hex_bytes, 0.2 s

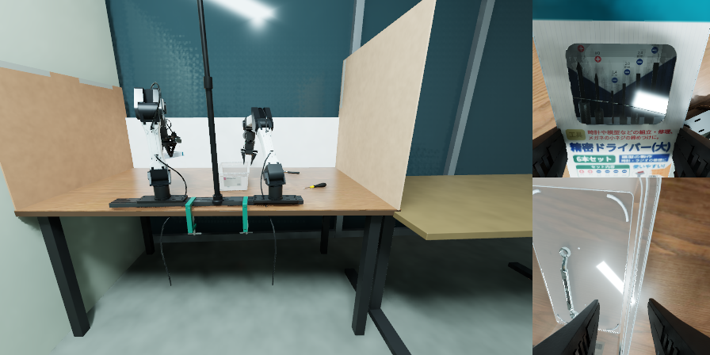R -116 261 1295, -13 99 -8, 98 14 17, 41. L -525 174 1103, 5 100 3, 88 -4 -47, 75. Camera 369, 0 26 97, 100 0 0

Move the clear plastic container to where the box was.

8358816D47998716C38C396A86D8178117FC75568C
